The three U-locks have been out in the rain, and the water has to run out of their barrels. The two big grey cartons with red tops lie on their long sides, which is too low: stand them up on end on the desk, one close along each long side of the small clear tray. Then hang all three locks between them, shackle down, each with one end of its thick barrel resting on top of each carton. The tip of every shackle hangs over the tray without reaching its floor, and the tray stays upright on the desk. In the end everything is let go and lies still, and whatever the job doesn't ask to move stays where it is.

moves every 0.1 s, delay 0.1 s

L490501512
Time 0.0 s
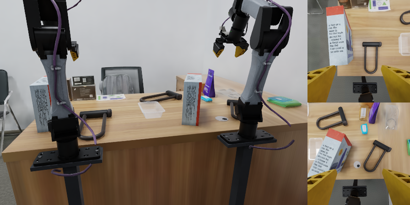C517 R588516495490588547598500520093 L405517456489589545598502520093

L481503523501499500500
L476502531
L471499534504499502500
L470496535505499502500
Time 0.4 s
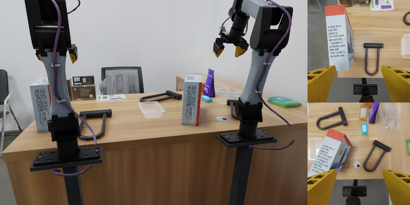C517 R588516495490588547598500520093 L400520462489590542598502522093

L472495534506500502500
L471497535505500502500
L471499535505500501500
L473498534506501501500
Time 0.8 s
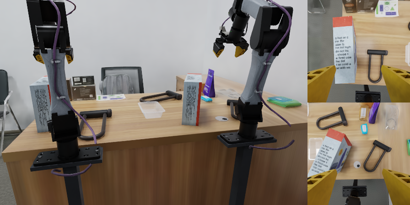C517 R588516495490588547598500520093 L391522472487589543597503524093

L472501534506501501500
L473502535506501501500
L474502535506501501500
L473505535506501500500
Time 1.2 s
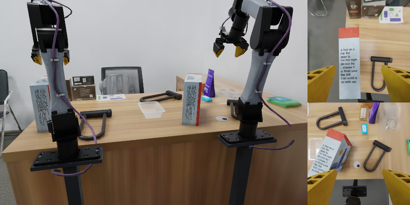C517 R588516495490588547598500520093 L382525484485588544596503526093

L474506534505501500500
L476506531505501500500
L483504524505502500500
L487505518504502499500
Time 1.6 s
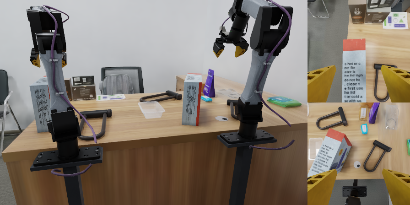C517 R588516495490588547598500520093 L375528492484588545596503528093

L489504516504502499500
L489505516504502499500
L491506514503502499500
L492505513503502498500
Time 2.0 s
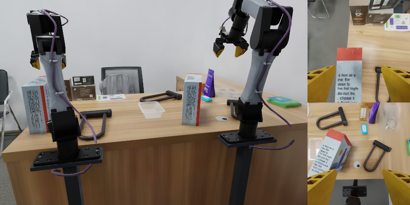C517 R588516495490588547598500520093 L372531495484587546596503528093

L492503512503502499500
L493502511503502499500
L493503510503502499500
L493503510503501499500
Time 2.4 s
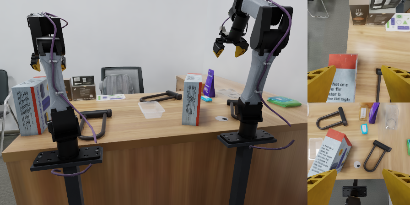C517 R588516495490588547598500520093 L371534498484588545596503528093

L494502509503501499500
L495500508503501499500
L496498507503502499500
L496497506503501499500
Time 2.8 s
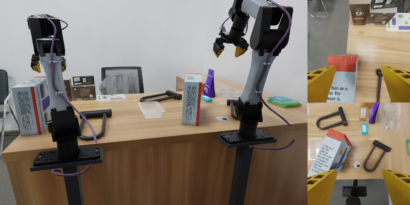C517 R588516495490588547598500520093 L370535499484588545596503528093

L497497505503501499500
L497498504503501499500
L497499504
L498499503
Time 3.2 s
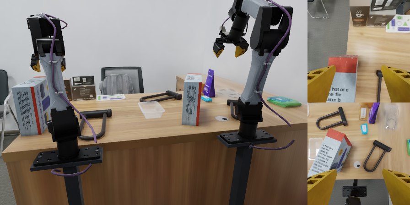C517 R588516495490588547598500520093 L370534499485587547596502528093

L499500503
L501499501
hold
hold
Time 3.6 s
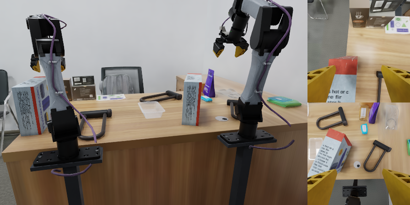C517 R588516495490588547598500520093 L369535500486587548596501527093

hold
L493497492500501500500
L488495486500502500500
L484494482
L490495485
